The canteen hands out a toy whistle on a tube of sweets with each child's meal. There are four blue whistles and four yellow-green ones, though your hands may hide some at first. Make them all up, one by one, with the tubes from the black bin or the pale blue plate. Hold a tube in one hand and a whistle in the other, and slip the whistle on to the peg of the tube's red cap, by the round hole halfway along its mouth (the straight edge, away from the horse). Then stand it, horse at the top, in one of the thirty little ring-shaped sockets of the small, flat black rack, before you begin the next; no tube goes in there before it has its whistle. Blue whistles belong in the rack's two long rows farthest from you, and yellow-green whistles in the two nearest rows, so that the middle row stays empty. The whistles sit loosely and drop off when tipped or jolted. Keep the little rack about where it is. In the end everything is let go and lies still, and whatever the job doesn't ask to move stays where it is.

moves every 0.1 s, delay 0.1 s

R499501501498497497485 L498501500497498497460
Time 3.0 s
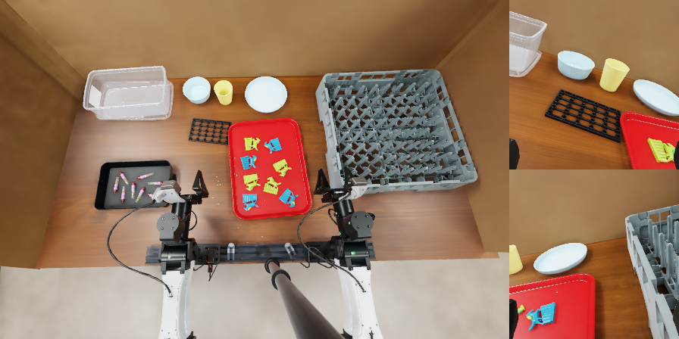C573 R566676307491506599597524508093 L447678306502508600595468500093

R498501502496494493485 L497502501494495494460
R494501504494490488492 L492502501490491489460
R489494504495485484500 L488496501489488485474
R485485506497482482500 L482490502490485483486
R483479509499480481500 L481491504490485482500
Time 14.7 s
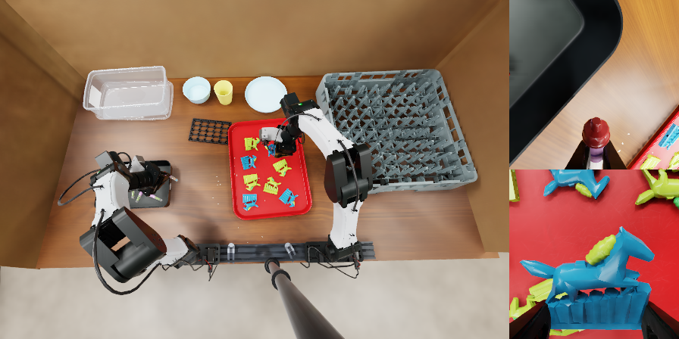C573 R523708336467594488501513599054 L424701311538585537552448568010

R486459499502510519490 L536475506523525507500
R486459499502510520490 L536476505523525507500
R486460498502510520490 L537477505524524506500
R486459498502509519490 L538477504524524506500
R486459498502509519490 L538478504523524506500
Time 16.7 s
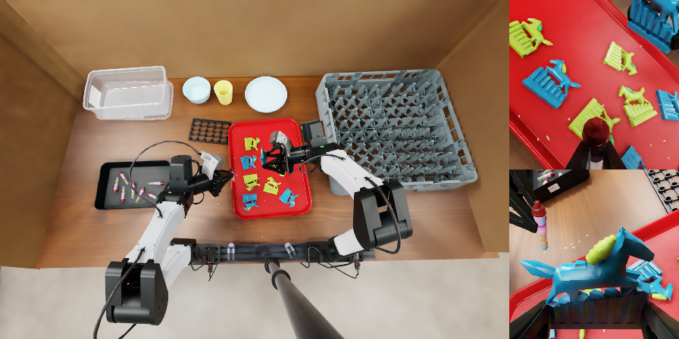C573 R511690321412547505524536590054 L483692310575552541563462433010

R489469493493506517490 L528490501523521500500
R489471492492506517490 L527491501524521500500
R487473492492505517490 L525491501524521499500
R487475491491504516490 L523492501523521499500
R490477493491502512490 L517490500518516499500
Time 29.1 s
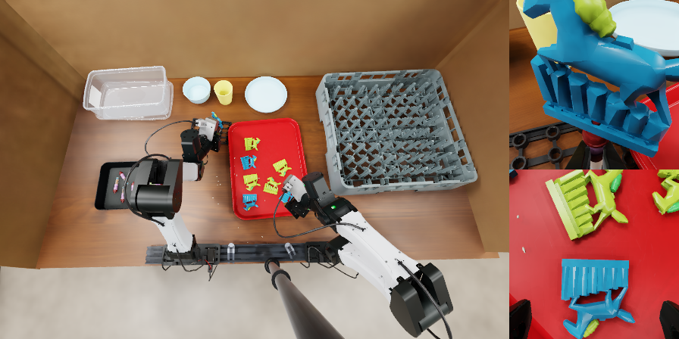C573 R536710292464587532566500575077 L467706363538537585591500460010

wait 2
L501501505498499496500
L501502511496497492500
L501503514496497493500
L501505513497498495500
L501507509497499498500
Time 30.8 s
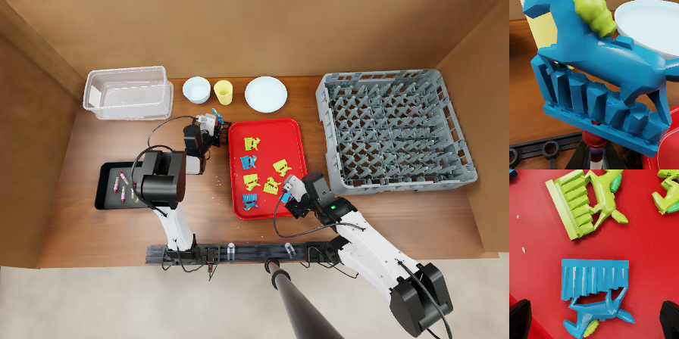C573 R536710292464587532566500575077 L468710370538537585592492462010

L501505501502500503500
L501505499502500504500
L501505498502500505500
L500504498502500505500
L499505497500501504500
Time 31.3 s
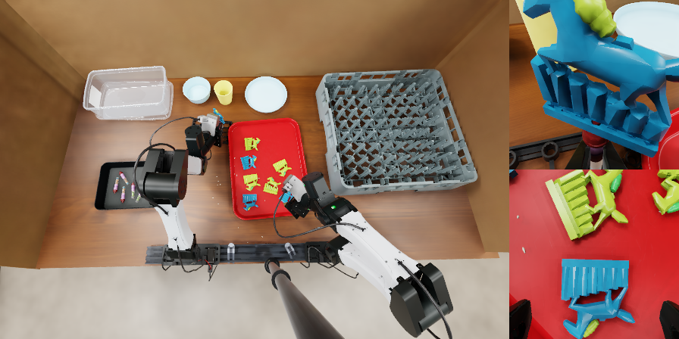C573 R536710292464587532566500575077 L468710370537535586592495462010

L499506496499501503500
L499505496499501503500
L498506496499500503500
L498505496
L499505496
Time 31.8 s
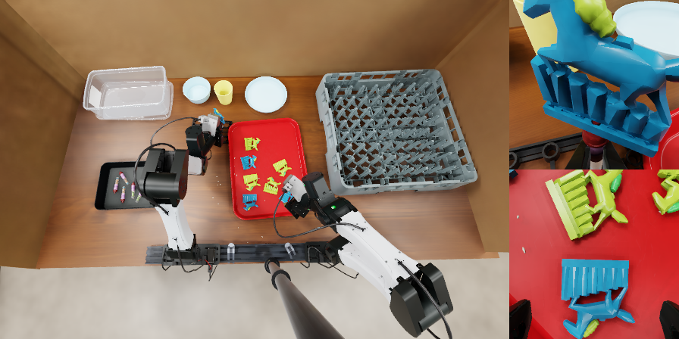C573 R536710292464587532566500575077 L468710371537535586592497462010

L499505496
L499505496
L500503497
hold
hold
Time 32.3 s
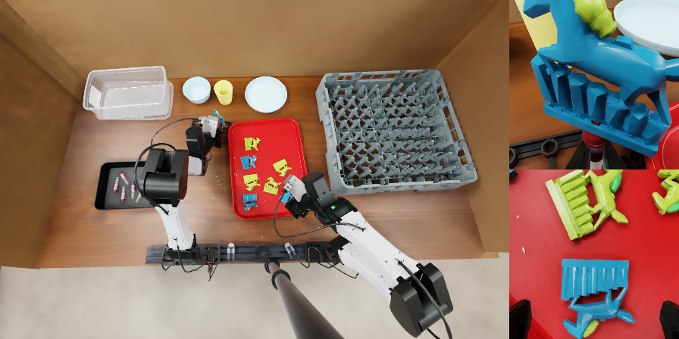C573 R536710292464587532566500575077 L468711370536536586592498462010

hold
L500500499500500500514
L500500499500500500514
L500500500500500500509
L500498501
L500498502
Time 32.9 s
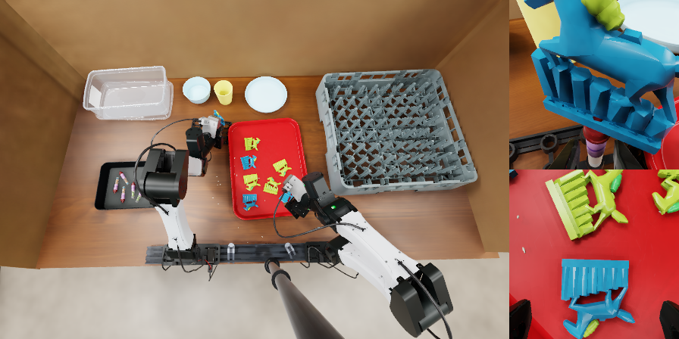C573 R536710292464587532566500575077 L468712369536537586592498462023

L500498502
L498497495
L495496488
L488492477
L482480473
L477469475502504505505
L476467476500509509505
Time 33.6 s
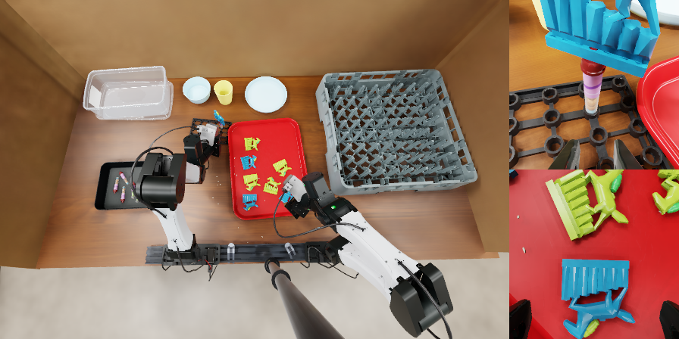C573 R536710292464587532566500575077 L465715360535543583593497463024

L478468477498514513500
L479469477498517515500
L480469478499519517500
L478463484502520518500
L475458488504520518500
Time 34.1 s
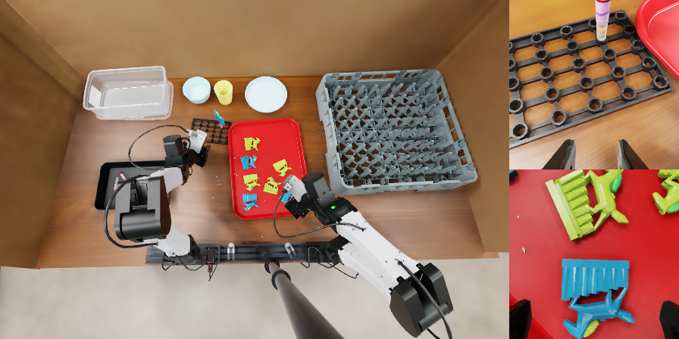C573 R536710292464587532566500575077 L454712345536564567587502451027

L473458489504520518500
L471461489504520518500
L470463489504520519500
L468465488503520519500
L466467488503520520500
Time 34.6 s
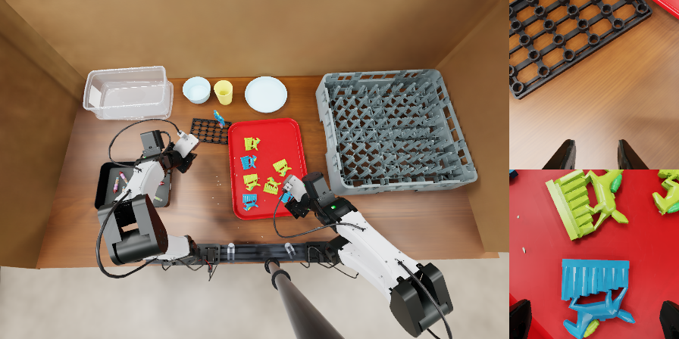C573 R536710292464587532566500575077 L443704334535580549573509433027

L463470488502519521500
L461473487501518522500
L461476487500518522500
L460479486499518522500
L460482486498517522500
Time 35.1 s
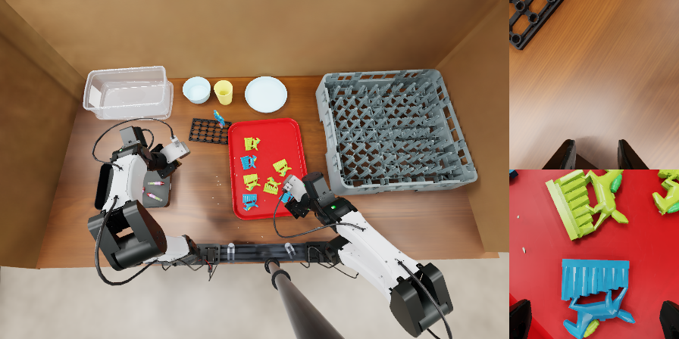C573 R536710292464587532566500575077 L431699324527591532554514417027

L461485486496517522500
L462489486495516522500
L463493486494516522500
L465498485493515521500
L466501485491515521500
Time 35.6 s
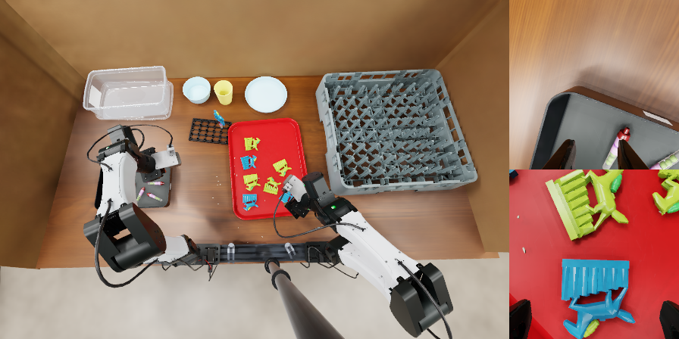C573 R536710292464587532566500575077 L419697317508598519531516406027

L469504487490514521500
L471509486489514520500
L476515486488513519500
L481519487488512517500
L488517490490510514500
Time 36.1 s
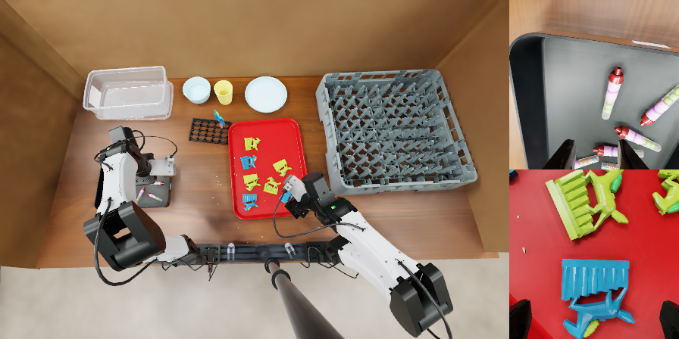C573 R536710292464587532566500575077 L409700311486599508511509401027

L491515493492508510500
L493513495495505507500
L495513496496504505500
L497512497496503504500
L498511498496503504500
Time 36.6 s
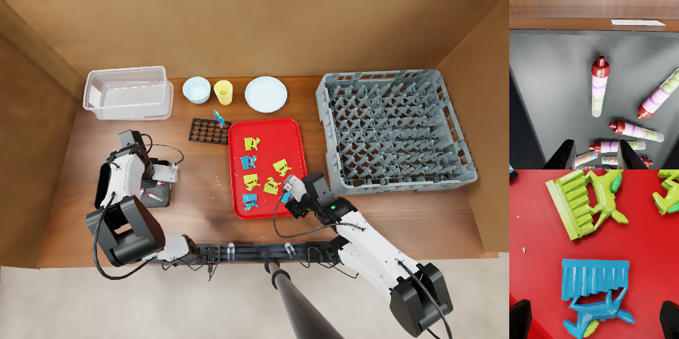C573 R536710292464587532566500575077 L407705310476597502501503400027

L498511498497503504500
L498511497497502503500
L499509498498501502500
L499506499
L500504499
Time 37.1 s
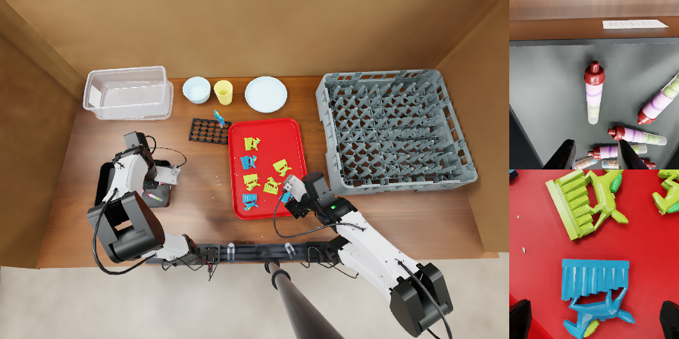C573 R536710292464587532566500575077 L406708309472596500499500400027

L500503499
L500503499
L500503500
L500502500
hold
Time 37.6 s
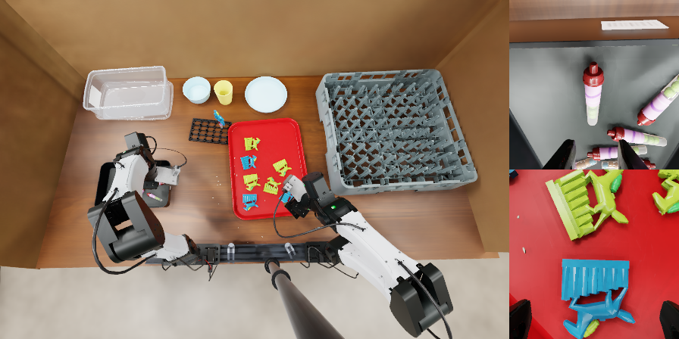C573 R536710292464587532566500575077 L406709309472596500499500400027

hold
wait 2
R496503503
R492506506500501500500
R491513507499502499500
R492518506497504498500
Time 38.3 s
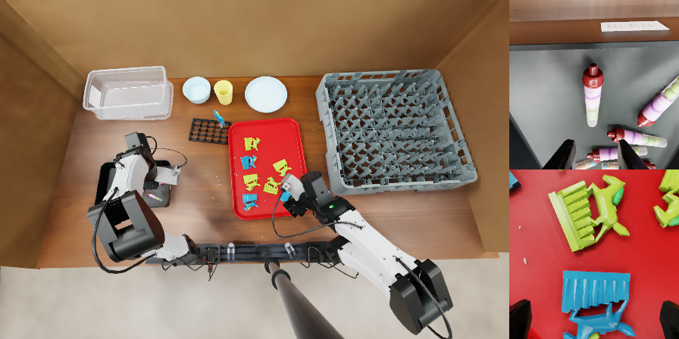C573 R534710294462586533565499576077 L406709309472596500498499400027

R497517503497505498500 L501509501500502500500
R502515500497505497500 L502516502
R505511499498504497500 L503516499498503499500
R507513497498503497500 L502511498
R507514497498503497500 L500506500
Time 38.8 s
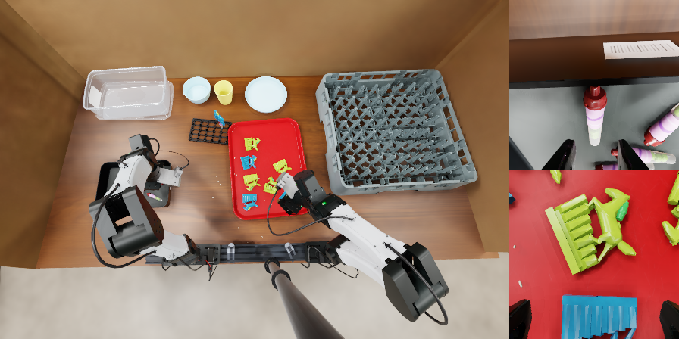C573 R530713296462586534566500575077 L407713309472596500497499400027

R508516495497503497500 L500508500
R509519492496503496500 L501509500
R510518492496503496500 L501508499
R510519492496503496500 L501506499
R509520492496503497500 L501506500
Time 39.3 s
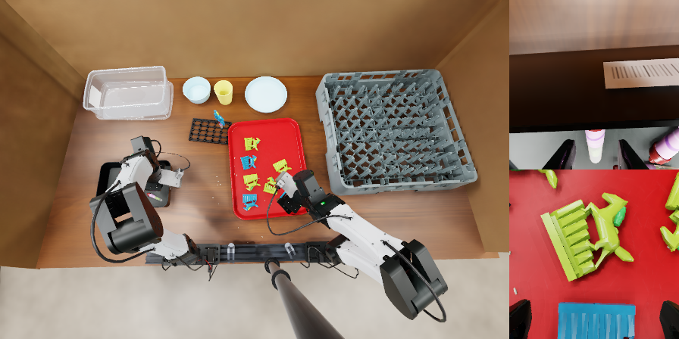C573 R530713297461585535566499575077 L407717309472596500495499400027

R510520492496503496500 L500505499
R510521491495502496500 L501506499
R509521492496502496500 L500506500
R509520492496502496500 L500505500
R510517491496502496500 L500502499
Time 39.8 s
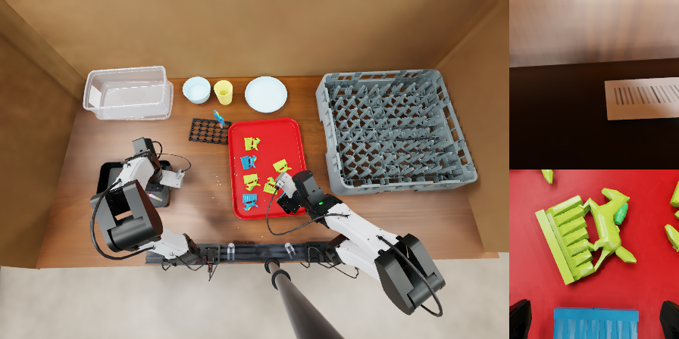C573 R529716297461585535566499575077 L407719309472596500495499400027

R510514491496502497500 L500500499
R510513492496502497500
R509513492496502497500
R509513492496502497462 L500500500501499500479
R508510494497502497462 L500500500501499500479
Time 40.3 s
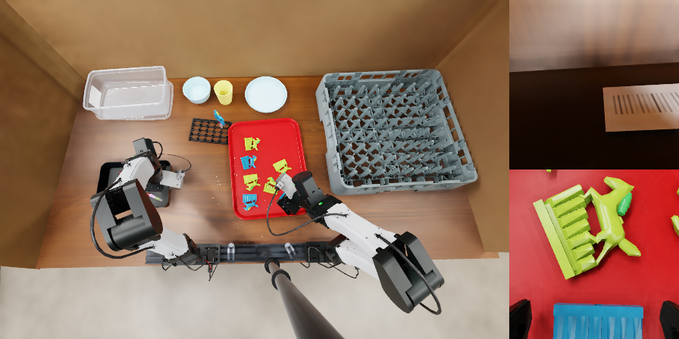C573 R530718296462586534566500575068 L407720309472596500495498400021

R505506497498502498482 L501500500501499500491
R505505497499502498487
R504505497499502499487
R504505497498501499487
R504505496 L501500500500500500504
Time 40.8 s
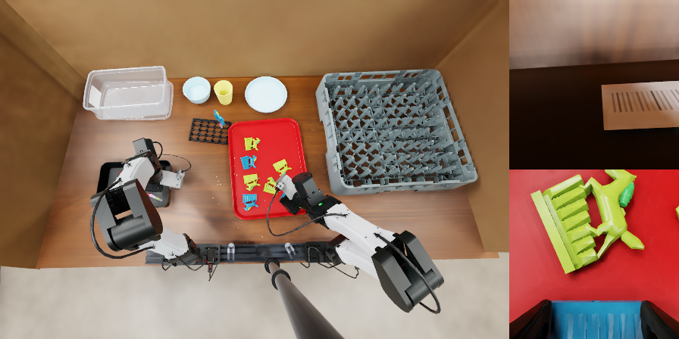C573 R530719296462586534567500574053 L406720309471596500495498400010

R504505496
R504505496
R503505496
R504505496
R503504496
R503504497
R503504497
R503504497
R503504497
R503504497
R503504497
R503504497
R503504497
R503504497
R503504497
R501495501502501501490 L499491503504500501500
R499487504506501503490 L497482506507500502500
R497478507509501505490 L496474509510500503500
R493470512511500507490 L494468513512500505500
R491468515507503507490 L497470509509499502500
R490468516503506507490 L500474506506498498500
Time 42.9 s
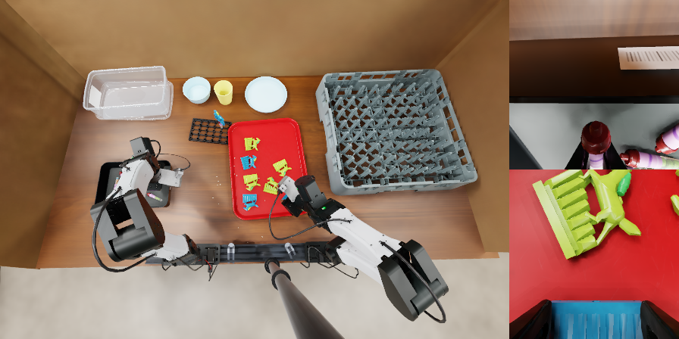C573 R532718294463586536568499574053 L406715311469595506495505400010

R489468518497511507490 L504476506505498493500
R485461526496515509490 L504473512507497491500
R484461528495518510490 L507471515510496490500
R484463527493519511490 L509472514510495489500
R484464526492519511490 L513473512510495488500
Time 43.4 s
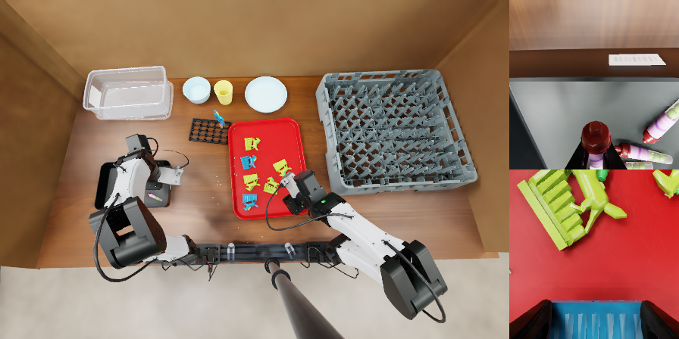C573 R534715293469591527579509561053 L411708310479598507497506400010

R483464526492519511490 L515474512510495488500
R482463527492519511490 L518474512510494488500
R483464527491519511490 L521474513509494487500
R483464528491519512490 L525474513509494487500
R483465528492519512490 L528474514510495487500
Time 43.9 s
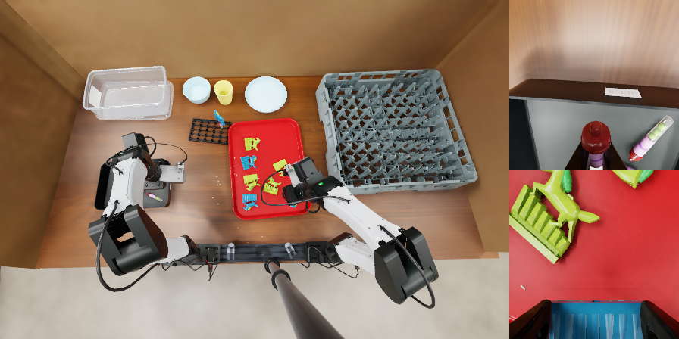C573 R534711296473595513591521534053 L419703309496600509505509401010

R482465528492519511490 L532474514510496487500
R483466527492518511490 L533475513509495487500
R483466528491518511490 L535476513509495486500
R484466529491519510490 L536476513509495486500
R484467530492519510490 L538477511508495486500
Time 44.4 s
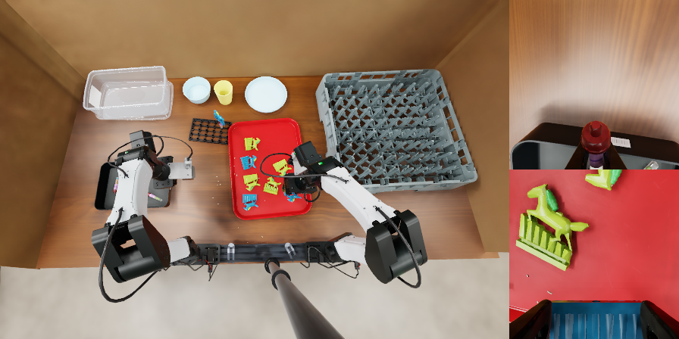C573 R534706299471596498596529504053 L433699310512598513511512401010

R484467530492519510490 L539479509507495486500
R485468529492519510490 L540482507506494486500
R485469529492518510490 L540484505505494485500
R485469530492518510490 L541487503504494485500
R485469530491518509490 L540487504504494485500
